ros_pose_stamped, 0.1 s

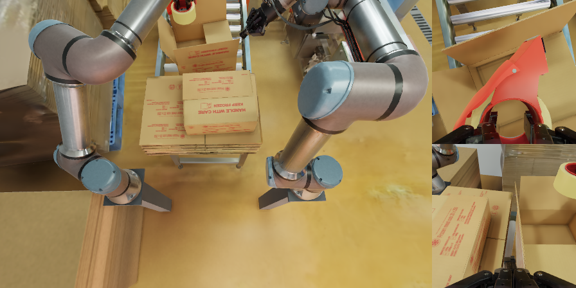R 540 -128 1169, -8 67 -74, 99 14 2, 1. L 684 116 1188, 2 -2 -100, -23 -97 2, 36. Camera -182 -2 1822, 36 -1 -93, -2 -100 0
right_pose: {position: {x: 0.5403, y: -0.1281, z: 1.1691}, orientation: {x: -0.609, y: -0.706, z: -0.242, w: 0.267}}
right_gripper: {position: 0.0005}
left_pose: {position: {x: 0.6845, y: 0.1165, z: 1.1884}, orientation: {x: 0.993, y: -0.118, z: 0.009, w: 0.011}}
left_gripper: {position: 0.0364}

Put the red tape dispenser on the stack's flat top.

right_pose: {position: {x: 0.5401, y: -0.1281, z: 1.1690}, orientation: {x: -0.609, y: -0.706, z: -0.241, w: 0.267}}
right_gripper: {position: 0.0000}
left_pose: {position: {x: 0.6227, y: 0.1042, z: 1.2178}, orientation: {x: 0.997, y: -0.079, z: 0.011, w: 0.013}}
left_gripper: {position: 0.0635}
